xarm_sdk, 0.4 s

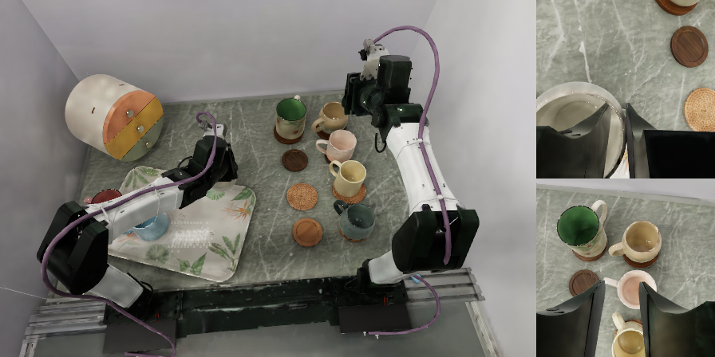R 442 -290 296, 88 14 -46, 14 -99 -4, 34. L 358 47 140, 77 -29 -57, -18 -95 24, 13. Camera -140 -40 909, 50 -2 -87, -7 -100 -2
right.set_servo_cartesian([441.7, -290.5, 296.3, -174.9, -62.4, 3.5])
right.set_gripper_position(312)
left.set_servo_cartesian([358.2, 47.1, 140.2, 157.2, -51.9, 7.8])
left.set_gripper_position(120)

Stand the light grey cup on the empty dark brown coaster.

right.set_servo_cartesian([383.7, -329.7, 257.3, -175.5, -51.4, -1.9])
right.set_gripper_position(356)
left.set_servo_cartesian([387.7, -22.5, 176.0, 150.4, -56.5, 7.6])
left.set_gripper_position(0)
